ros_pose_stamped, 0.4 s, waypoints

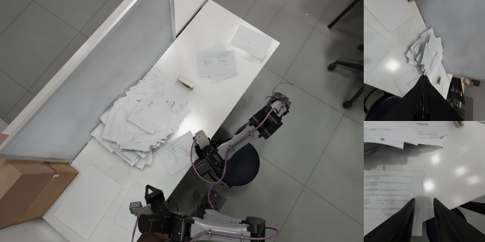R 213 59 46, 59 -22 -78, -35 -94 0, 33. L 267 360 237, 76 -20 -62, 48 -47 74, 0. Camera 204 217 1166, 13 -17 -98, -80 -60 0
right_pose: {position: {x: 0.2131, y: 0.0588, z: 0.0460}, orientation: {x: 0.927, y: -0.167, z: 0.329, w: 0.061}}
right_gripper: {position: 0.0334}
left_pose: {position: {x: 0.2675, y: 0.3604, z: 0.2371}, orientation: {x: 0.795, y: 0.422, z: 0.319, w: 0.296}}
left_gripper: {position: 0.0000}

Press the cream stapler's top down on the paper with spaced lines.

right_pose: {position: {x: 0.2150, y: 0.0638, z: 0.0506}, orientation: {x: 0.914, y: -0.168, z: 0.360, w: 0.076}}
right_gripper: {position: 0.0339}
left_pose: {position: {x: 0.2674, y: 0.3603, z: 0.2372}, orientation: {x: 0.795, y: 0.422, z: 0.320, w: 0.296}}
